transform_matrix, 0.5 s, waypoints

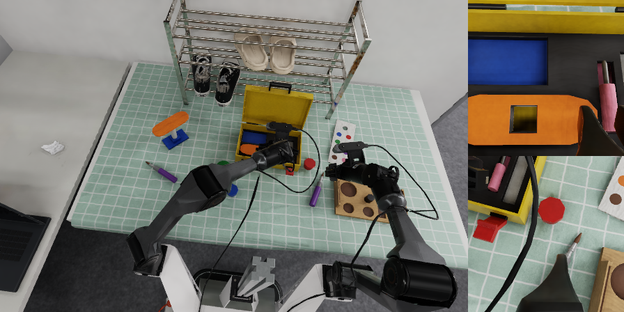R 318 -276 147, 52 12 -85, 24 -97 1, 56. L 425 -85 67, 57 -5 -82, -8 -100 0, 23. Camera -117 40 910, 50 3 -87, 11 -99 3
right matrix: 0.822 0.235 0.519 0.318 0.202 -0.972 0.120 -0.276 0.533 0.006 -0.846 0.147; gripper: 0.056
left matrix: 0.816 -0.075 0.573 0.425 -0.059 -0.997 -0.047 -0.085 0.575 0.004 -0.818 0.067; gripper: 0.023

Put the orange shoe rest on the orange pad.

left matrix: 0.801 -0.226 0.554 0.430 -0.184 -0.974 -0.131 -0.008 0.569 0.003 -0.822 0.087; gripper: 0.064
